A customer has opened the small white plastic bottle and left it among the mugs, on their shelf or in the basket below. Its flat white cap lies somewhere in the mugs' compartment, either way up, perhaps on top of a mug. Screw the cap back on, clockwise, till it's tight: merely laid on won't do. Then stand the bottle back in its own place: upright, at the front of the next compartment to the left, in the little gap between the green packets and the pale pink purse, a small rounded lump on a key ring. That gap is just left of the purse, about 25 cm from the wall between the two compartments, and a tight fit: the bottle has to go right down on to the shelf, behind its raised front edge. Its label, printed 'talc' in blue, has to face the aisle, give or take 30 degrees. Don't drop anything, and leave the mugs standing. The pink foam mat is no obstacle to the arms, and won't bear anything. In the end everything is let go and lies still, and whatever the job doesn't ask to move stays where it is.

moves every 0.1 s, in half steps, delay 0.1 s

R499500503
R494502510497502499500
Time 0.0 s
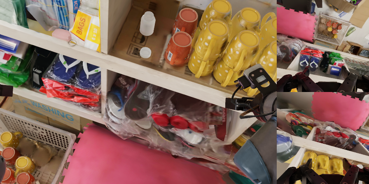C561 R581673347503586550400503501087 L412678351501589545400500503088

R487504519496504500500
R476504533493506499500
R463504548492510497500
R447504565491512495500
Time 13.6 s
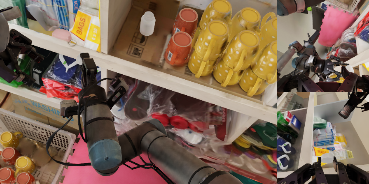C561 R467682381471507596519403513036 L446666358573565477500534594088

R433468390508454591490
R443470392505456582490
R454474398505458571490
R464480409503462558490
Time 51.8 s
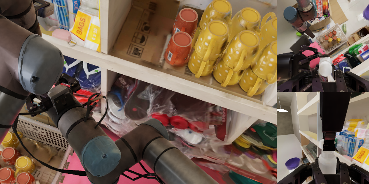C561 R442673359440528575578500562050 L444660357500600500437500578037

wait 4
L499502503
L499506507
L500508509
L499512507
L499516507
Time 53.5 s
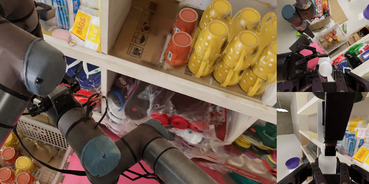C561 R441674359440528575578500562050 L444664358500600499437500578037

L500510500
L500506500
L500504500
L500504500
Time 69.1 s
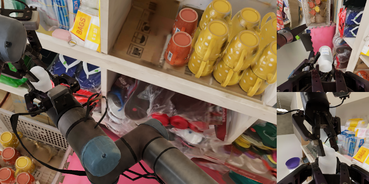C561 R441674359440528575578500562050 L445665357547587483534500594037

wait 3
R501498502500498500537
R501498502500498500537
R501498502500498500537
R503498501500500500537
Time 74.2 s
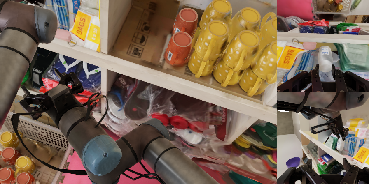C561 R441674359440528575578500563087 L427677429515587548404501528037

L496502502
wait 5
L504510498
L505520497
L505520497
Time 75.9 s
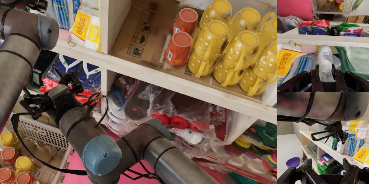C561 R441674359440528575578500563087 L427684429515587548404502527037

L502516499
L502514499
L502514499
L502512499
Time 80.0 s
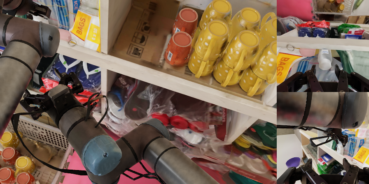C561 R441674359440528575578500563087 L427687427515587548404502527056

L477370427
L476360421
L475356419
L479388437
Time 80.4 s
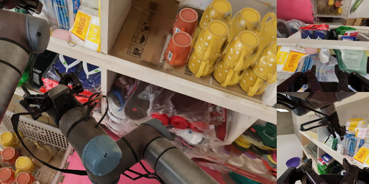C561 R441674359440528575578500563087 L425672419515587548404502527056

L486424456
L492456473
L496478486
L497490493
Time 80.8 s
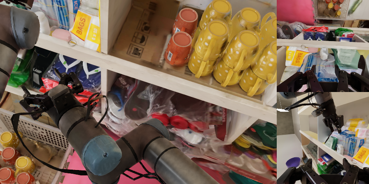C561 R441674359440528575578500563087 L423662413515587548404502527056

L498496496
hold
hold
hold
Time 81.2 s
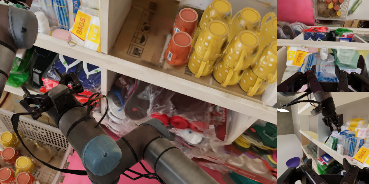C561 R441674359440528575578500563087 L422660412515587548404502527056

hold
hold
hold
hold
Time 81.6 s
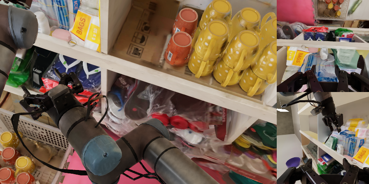C561 R441674359440528575578500563087 L422660412515586548404502527056

hold
hold
hold
hold
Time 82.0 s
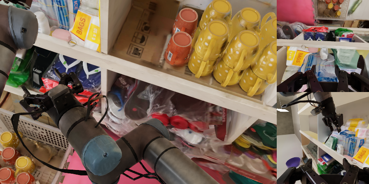C561 R441674359440528575578500563087 L422660412515586548404502527056

hold
hold
hold
hold
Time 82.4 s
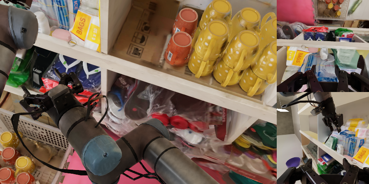C561 R441674359440528575578500563087 L422661412515586548404502527056

done
